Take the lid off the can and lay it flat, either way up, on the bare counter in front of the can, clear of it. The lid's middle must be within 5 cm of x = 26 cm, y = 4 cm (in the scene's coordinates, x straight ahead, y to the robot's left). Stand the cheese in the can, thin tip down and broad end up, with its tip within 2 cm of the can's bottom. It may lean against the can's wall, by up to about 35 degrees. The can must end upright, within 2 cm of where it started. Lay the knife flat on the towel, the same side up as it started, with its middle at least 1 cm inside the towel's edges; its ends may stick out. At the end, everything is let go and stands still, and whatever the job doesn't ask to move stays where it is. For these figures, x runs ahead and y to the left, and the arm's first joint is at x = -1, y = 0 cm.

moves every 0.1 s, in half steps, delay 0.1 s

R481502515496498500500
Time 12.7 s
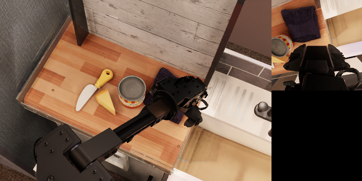C568 R524696317498600509426493567050

R465502536496498498500
R448506549492494497500
R440508556490492497500
R440508558490492497500
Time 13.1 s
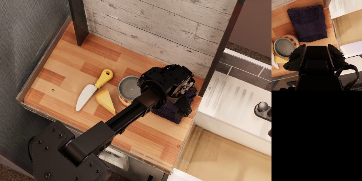C568 R518697322500600504426497567050

R461508539494492498500
R461506539494492498494
R453506547492496497494
R440510556492492497500
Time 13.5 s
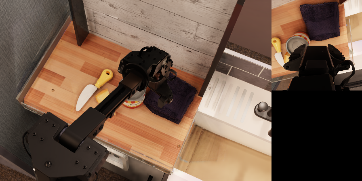C568 R509698328501600497424503565048

R457508541494492498500
R459508541494494498500
R450508549492496497500
R440510556490494499500
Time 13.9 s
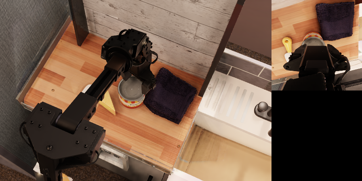C568 R501700336503599490423509563046

R455508541494494500500
R461514535494494498494
R459516537492496497494
R459520537494494498500
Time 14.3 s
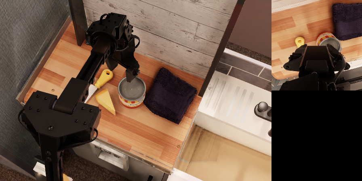C568 R493701343505599484421514560043

R460518531494494500500
R470512526496496500500
R481516521498498500500
R487518515498498500500
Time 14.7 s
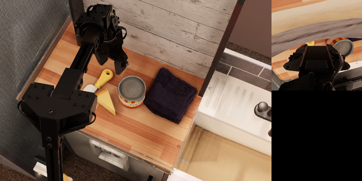C568 R487704347506598479420517557042

R489518511
R489516511
R489516511500498500500
R489516513
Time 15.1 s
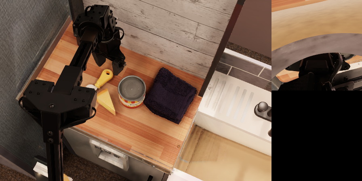C568 R486707348507597477419519556042

R489514515500498498500
R491508513
R491506509
R495502508
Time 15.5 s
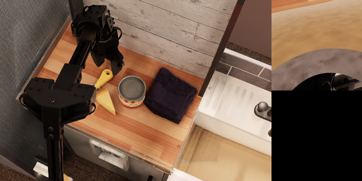C568 R485709349508597475419521555042

R495502508
R495502508
R495502508
R495502508
R496502504
R500500502
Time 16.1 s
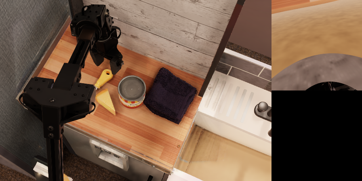C568 R484709349508597476419521555042

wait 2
R500510496
R503518492
R505524490
R507528486500502502500
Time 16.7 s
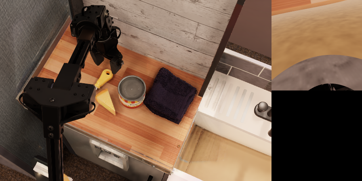C568 R484710350508597478419520555042

R507528486
R507524486
R505516488498500502460
R503508492498500500460
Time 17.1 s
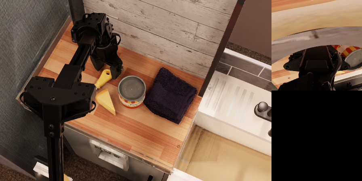C568 R484715348508597478418519555035

R502504496498500500473
R502504496500500502478
R502504496500500502479
R502504496498500500479
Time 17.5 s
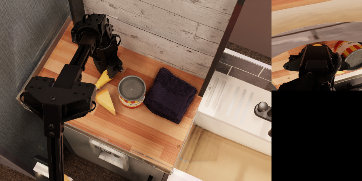C568 R484715348508597478418519554022

R502482500
R498460504
R493436508
R493418518
R493430516
R495452512
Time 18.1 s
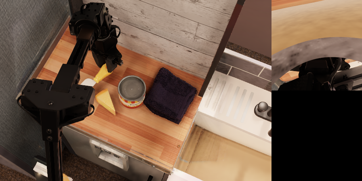C568 R484705349508596475419521555022

R498474504
R500484504
R498490502
R498490502
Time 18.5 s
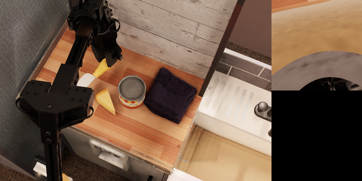C568 R484701349508597476419521556022

R498490500
R498490500
R500494502
R500496502
hold
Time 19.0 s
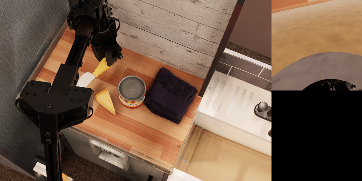C568 R484700350508597476420521556022

hold
hold
R524488494502492500490
R549478487500482500490
R559480486500478500490
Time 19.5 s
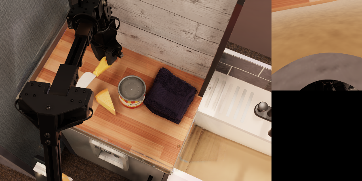C568 R485699350509597477416519551022

R567490483500478500490
R572498479500476500490
R578500479500472498490
R561504482500482498490
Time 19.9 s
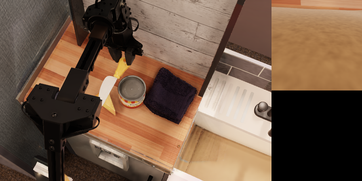C568 R496696347512597479407519533022

R561506482502482500490
R572506481502472500490
R564504480500482498490
R564506480500480498490
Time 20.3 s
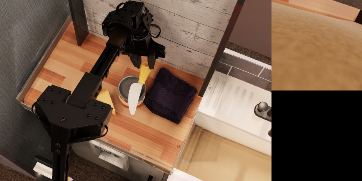C568 R508696344515597482403518516020

R568510481500468498482
R564526480500470498500
R553544482500474500500
R500500500500500500500
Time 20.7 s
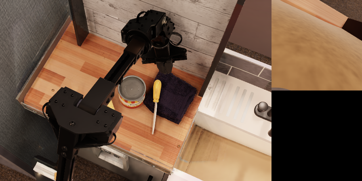C568 R519698343520597488402519495000

R500500500500500500500
R510506499502492500500
R508506501
R504504500
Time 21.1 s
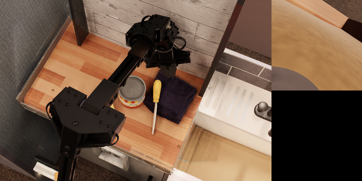C568 R520699342519597487402519493000

R504504500
R496504478508502507530
R487504453515506515530
R482500437519510519516
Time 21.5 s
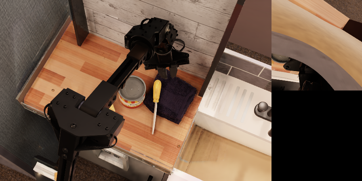C568 R519700340517598491402516493016

R488496435519514519500
R494496449515512513500
R495500462513508511494
R490506465513508513494
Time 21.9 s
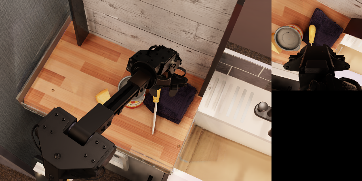C568 R516700329505600502400505500025

R492506467511508511500
R498504476507506509500
R499508484506506506500
R499512486504504504500
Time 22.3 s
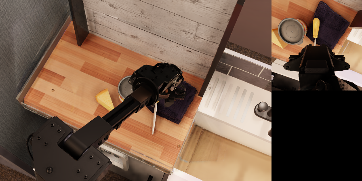C568 R514701325498600508400497503022

R497512486504504504500
R497512488506504504500
R497512488506504504500
R497512486504504506500
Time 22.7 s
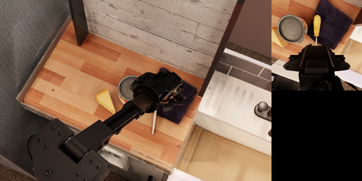C568 R514703323495599512400494504022

R499508490
R500502494
hold
R500502496
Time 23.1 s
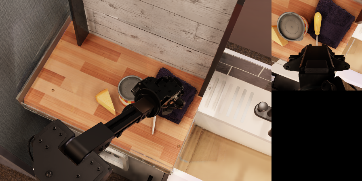C568 R513704321493599513400492505022

hold
hold
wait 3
R498512502
R498524504
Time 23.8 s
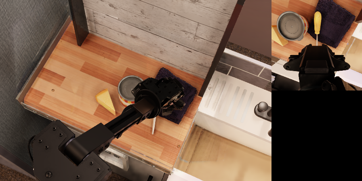C568 R513704321493599513400492505022

R496520502
R494520500
R494520502
R494520502
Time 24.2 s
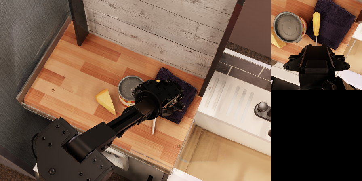C568 R514707322494599514400493506022

R494516502
R494516502498500502500
R494518502
R494520502
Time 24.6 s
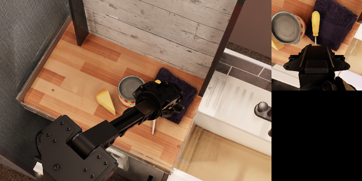C568 R514710322494599514400493507022

R494516502
R496510500498500502478
R496506502498500502478
R496506502500500502491
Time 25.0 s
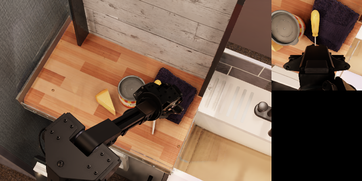C568 R514711322494599514401493508006

R496504502
R496504500
R496504500
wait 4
R508486503498498494499
R516470505497498486499
R518474507498494474499
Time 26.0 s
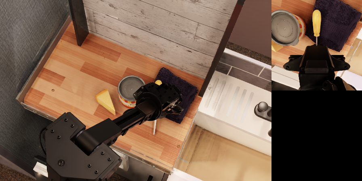C568 R513712321495599513400494507002

R518482507501494464499
R515486509501494460499
R512490507499494464499
R513492509501492462499
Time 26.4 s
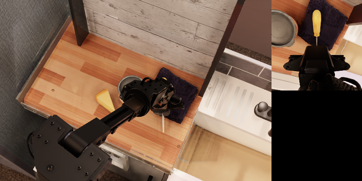C568 R517709322519598511402518503002

R516494507501492462499
R514494507499494464499
R515494509499494462499
R513496509499492462499
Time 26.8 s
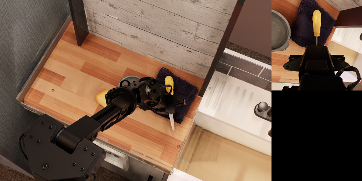C568 R522708323545588511411546499002

R510500507499490464499
R510502505498492466499
R510502505496494466499
R510504503498496474499
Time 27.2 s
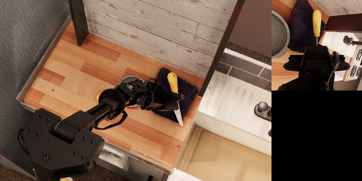C568 R524708325566573515427568494002

R506510500499498484499
R508510501499500484499
R508506501499500486499
R506502500501500492499
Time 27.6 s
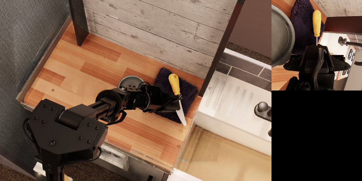C568 R525710326574565516435576491002

R504496500
R504494500
R506494500
R506494498
